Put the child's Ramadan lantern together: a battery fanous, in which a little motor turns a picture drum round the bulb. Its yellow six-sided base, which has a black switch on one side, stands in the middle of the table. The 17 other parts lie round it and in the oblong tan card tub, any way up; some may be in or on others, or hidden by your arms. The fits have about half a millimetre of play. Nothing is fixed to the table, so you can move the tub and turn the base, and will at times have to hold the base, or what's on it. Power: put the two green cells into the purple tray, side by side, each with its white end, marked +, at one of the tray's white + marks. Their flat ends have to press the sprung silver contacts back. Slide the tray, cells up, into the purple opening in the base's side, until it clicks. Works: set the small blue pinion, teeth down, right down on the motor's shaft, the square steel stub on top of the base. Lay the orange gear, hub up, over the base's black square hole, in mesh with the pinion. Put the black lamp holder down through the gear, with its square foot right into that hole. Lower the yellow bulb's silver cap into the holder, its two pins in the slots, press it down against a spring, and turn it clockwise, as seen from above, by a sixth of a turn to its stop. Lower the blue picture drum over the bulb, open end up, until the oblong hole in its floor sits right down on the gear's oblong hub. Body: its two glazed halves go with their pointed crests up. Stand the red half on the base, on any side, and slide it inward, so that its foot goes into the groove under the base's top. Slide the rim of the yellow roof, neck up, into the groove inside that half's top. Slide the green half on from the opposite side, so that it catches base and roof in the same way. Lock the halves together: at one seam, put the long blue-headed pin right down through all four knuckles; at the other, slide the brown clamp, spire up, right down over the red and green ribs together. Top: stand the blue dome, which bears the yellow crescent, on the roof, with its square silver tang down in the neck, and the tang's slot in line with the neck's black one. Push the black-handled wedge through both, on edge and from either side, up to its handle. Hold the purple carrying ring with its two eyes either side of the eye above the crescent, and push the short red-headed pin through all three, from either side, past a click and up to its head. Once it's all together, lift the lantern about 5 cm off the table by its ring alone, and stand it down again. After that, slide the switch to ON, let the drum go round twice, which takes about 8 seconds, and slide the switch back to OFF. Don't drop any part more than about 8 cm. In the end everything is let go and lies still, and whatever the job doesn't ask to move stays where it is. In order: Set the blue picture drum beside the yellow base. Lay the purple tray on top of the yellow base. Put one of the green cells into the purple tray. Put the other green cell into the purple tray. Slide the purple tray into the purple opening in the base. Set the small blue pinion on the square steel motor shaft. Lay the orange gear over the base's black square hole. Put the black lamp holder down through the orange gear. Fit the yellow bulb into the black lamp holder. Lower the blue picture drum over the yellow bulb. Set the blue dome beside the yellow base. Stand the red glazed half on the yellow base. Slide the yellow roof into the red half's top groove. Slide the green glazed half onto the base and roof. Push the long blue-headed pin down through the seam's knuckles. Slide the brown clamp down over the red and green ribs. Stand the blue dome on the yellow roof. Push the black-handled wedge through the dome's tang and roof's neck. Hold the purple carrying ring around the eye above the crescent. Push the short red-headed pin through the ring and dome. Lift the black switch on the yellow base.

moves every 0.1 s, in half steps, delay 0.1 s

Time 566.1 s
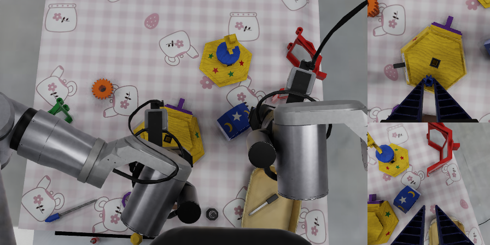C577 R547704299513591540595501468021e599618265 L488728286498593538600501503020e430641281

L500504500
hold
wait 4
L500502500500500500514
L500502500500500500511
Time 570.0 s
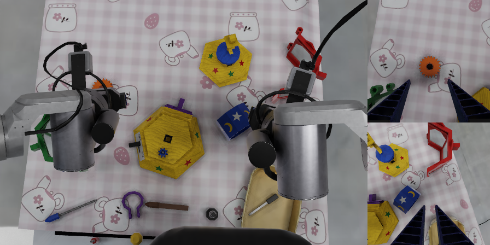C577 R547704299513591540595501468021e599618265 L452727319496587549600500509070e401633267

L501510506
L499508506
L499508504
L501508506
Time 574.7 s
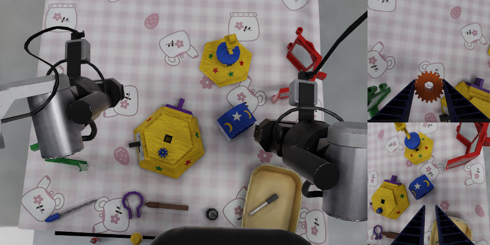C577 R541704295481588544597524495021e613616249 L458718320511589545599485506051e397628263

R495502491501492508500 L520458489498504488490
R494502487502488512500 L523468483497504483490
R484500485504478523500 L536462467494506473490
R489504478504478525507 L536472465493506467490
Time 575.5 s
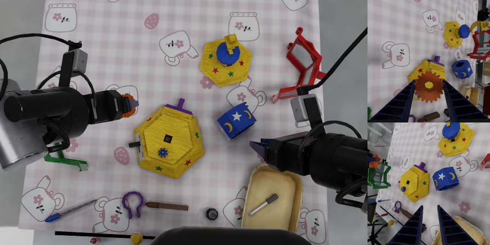C577 R534703288442573537582551527029e621614233 L472706307550580534585447501051e388622251

R487502480508482526505 L530502464492502464490
R483500479512480528506 L532502465492500464490
R477496478517478535500e520578453 L532500465492498462490e485550469
R470494473522476542507e521598443 L532500465492498462490e484570461
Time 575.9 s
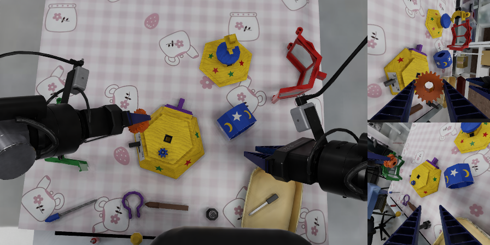C577 R531704284431565532572558537035e622616231 L479706300568567529569428502051e385624246

R466488470525476549505e517614434 L534500467490498462490
R464484470530478551507e510624423 L534500465490496462490
R466480472536480552505e501632415 L532498467492496460490
R472482473537486546506e486642397 L532498465492496460490
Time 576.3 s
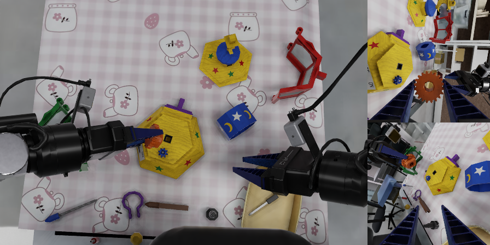C577 R525705277417550524555566552043e624629225 L487705292585547526546412507051e382641237

R478490474534490538500e467646389 L532496467494494463490
R483500477526494524500 L537496461494494463490
R482498483522494516500 L537496461494494465490
R491500491513498508500 L524498476496496477490
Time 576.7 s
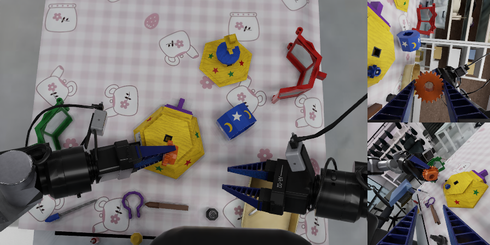C577 R518702270404518522528561574048e617659205 L496705283594519527516402512051e387662223

R496500497507500505500e468540471 L519498483497496483490
R496500497506498503500e473532477 L519496483499496484490
R498500498504500503500 L520498479499498484490
R500500498504500503500 L514498486498498488490
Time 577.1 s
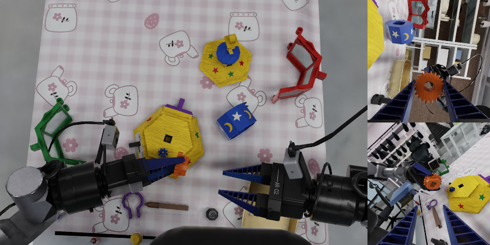C577 R516702268403513521525558578048e611668199 L500705278595507529503401514051e393671215

L512498490498498489490
R500500500e472526483 L508496491499498494490
Re467532479 L507496493499498494490
R501496504 L507496493501500494490e515514484
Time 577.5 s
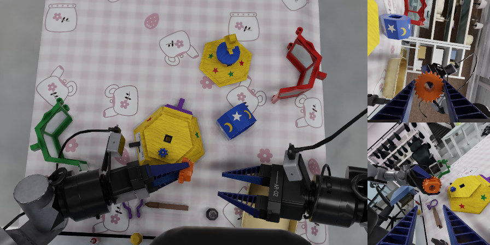C577 R516703268403512521524557578048e607671196 L503705275595501530497401515051e396675211

L507498495501500494490
Re477520490 L505498497499498494490
Re470526487 L505496495
L505496497499500496490
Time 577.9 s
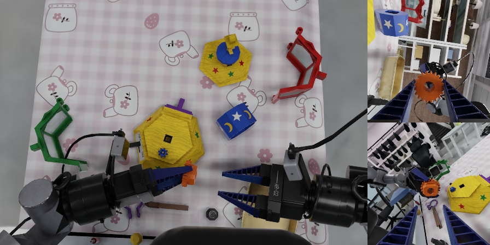C577 R516703268403512521524557578048e604674194 L504704274595498530493401515051e398677209

L504496499
hold
hold
hold
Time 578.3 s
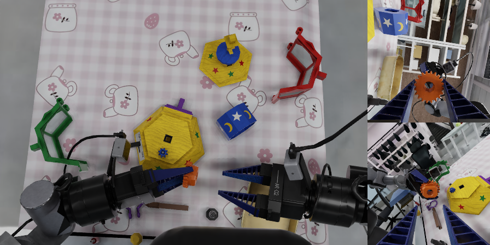C577 R516702268403512521524557578048e602675193 L505704273595497531492402516051e399678208

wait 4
R489502502502498500500
R479504505
R468504507e469528503
R466504509e463530502
R470498509
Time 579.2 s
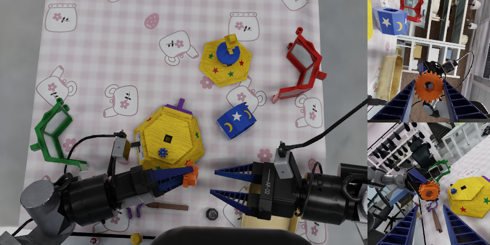C577 R511703269403512521524557579048e599679194 L505704273595497530491402516051e399678208

R481500505
R483500503
R483500503e478516498
R484500501e474518498
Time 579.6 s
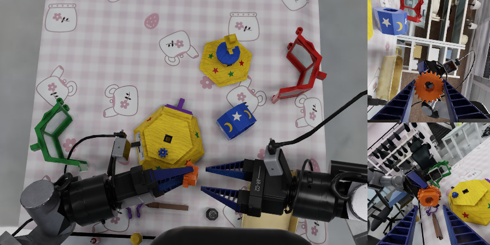C577 R507704270403512521524557579048e596681196 L505704273595497530491402516051e399678208

R487498504
R489502502
R489500502
R489500502
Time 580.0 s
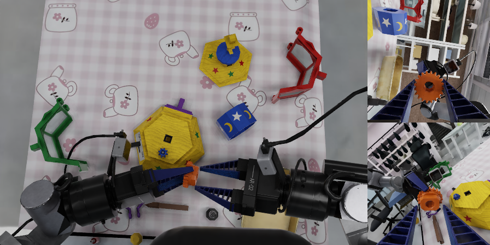C577 R505704271403512521524556579048e592684195 L505704273595497530491402516051e399678208

R491500503e486508500
R496500501e488508498
R500498502502500502460
R502500500500500500460
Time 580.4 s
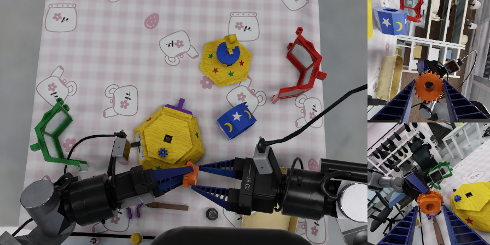C577 R504704271403511521523556579043e590685196 L505704273595496530491402516051e399678209

R500500500500500500463
R500500500500500500465
R500500500500500500465
R500500500500500500465
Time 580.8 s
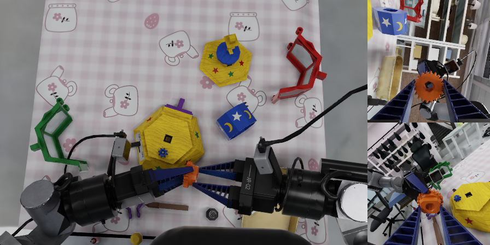C577 R504704271403511521523556579035e590685196 L505704273595496530491402516051e399678209

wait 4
L500500500500500500514
L500500500500500500513
L500500500500500500511
hold
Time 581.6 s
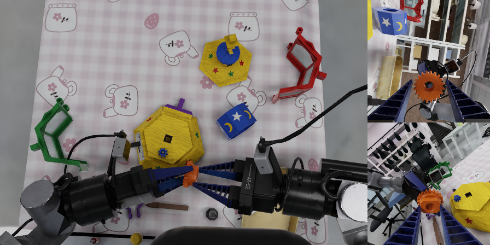C577 R504704271403511521523556579035e590685196 L505704273595496530491402516062e399678208

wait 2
L492500497
L486500496
L473502492
L465502490
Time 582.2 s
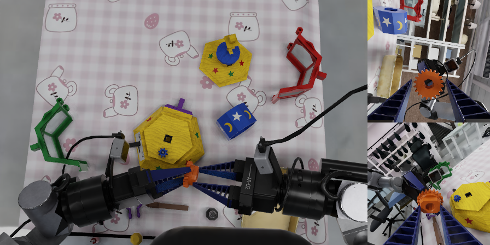C577 R504704271403511521523556579035e590685196 L503704272595496530491402516063e398677208

L467504493
L473504494
L485504495
L486504498
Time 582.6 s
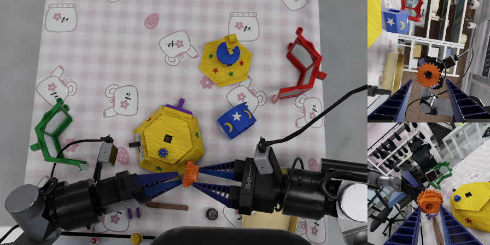C577 R504704271403511521523556579035e590685196 L498704271595496530491402515063e397675205

L484502497
L484502497
L486502498
L488502498
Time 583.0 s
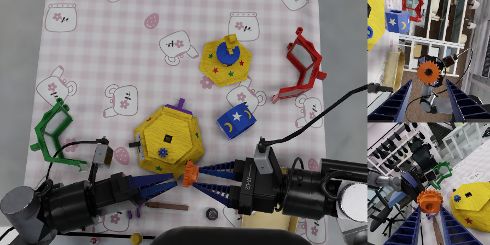C577 R504704271403511521523556579035e590685196 L495704270595496530491402516063e396674204

L488502498
L488502498
L490502498
L494502499
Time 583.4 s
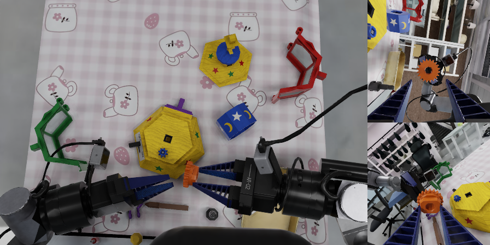C577 R504704271403511521523556579035e590685196 L494704269595496530491402516063e395673204

L496502501
hold
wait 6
R498502502501498496490 L492488497
R497504504502496490490 L483474493
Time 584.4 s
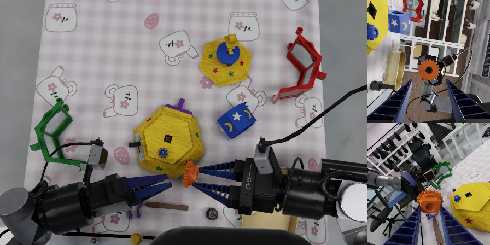C577 R504704271403511521523556579035e590685196 L493704270595496530491402516063e395673203

R494504509505490483490 L466462486
R492506513507488479490 L452458482
R492502511509490483490 L460468483
R492504509507490483490 L456482483
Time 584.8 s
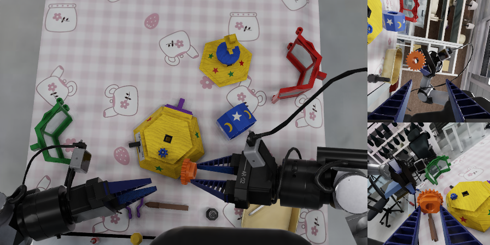C577 R503705273404522516525552582035e594684202 L486698267595496530491402516063e390666200

R492506511505488479490 L443488479
R492504513508488477490 L435494477
R490504513508486477490 L435498477e497476467
R490506513508486477490 L432502479e503484468
